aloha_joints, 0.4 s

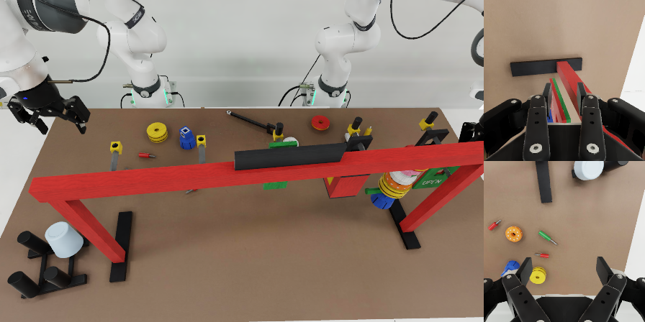R joints -5 2 1 -92 -1 91 -3, 556 -442 327, -2 -1 -100, 1 -100 1, 87. L joints 5 6 6 -98 -9 115 104, 635 550 271, 23 -7 -97, 97 8 22, 32. Camera 1047 -42 876, -58 3 -81, 3 100 2
[0.094, 0.105, 0.104, -1.710, -0.160, 2.015, 1.811, 0.37, -0.094, 0.029, 0.018, -1.604, -0.012, 1.590, -0.053, 0.99]

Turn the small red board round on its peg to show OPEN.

[0.094, 0.097, 0.104, -1.716, -0.160, 2.016, 1.811, 0.37, -0.094, 0.029, 0.018, -1.604, -0.012, 1.590, -0.053, 1.00]
